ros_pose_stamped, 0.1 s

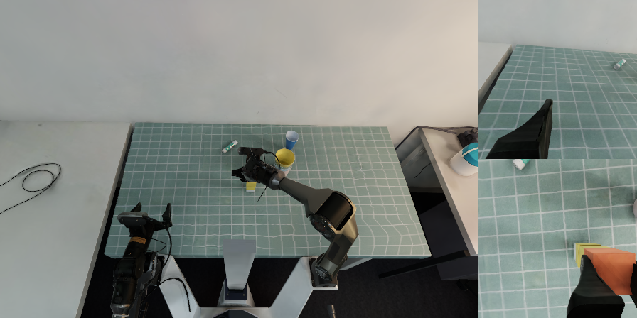R 310 -55 123, 34 -2 -94, -6 -100 0, 28. L 174 281 152, 94 -9 -32, -6 -99 11, 100. Camera -143 -9 1022, 51 0 -86, 1 -100 0
right_pose: {position: {x: 0.3103, y: -0.0552, z: 0.1226}, orientation: {x: 0.984, y: -0.027, z: 0.175, w: 0.006}}
right_gripper: {position: 0.0284}
left_pose: {position: {x: 0.1736, y: 0.2805, z: 0.1519}, orientation: {x: 0.811, y: 0.009, z: 0.582, w: 0.063}}
left_gripper: {position: 0.1004}

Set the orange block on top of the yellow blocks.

right_pose: {position: {x: 0.3106, y: -0.0560, z: 0.1195}, orientation: {x: 0.984, y: -0.029, z: 0.174, w: 0.009}}
right_gripper: {position: 0.0177}
left_pose: {position: {x: 0.1736, y: 0.2805, z: 0.1520}, orientation: {x: 0.811, y: 0.009, z: 0.582, w: 0.063}}
